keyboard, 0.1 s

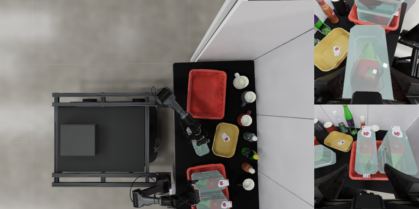R 230 1748 -521, 67 73 11, 16 1 -99, 98. L 242 1839 -219, 19 84 -50, -92 -1 -38, 85. Camera 2011, -2 100 1, 100 2 0

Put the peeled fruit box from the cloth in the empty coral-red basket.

L> d2 r7 w12 q2 x10
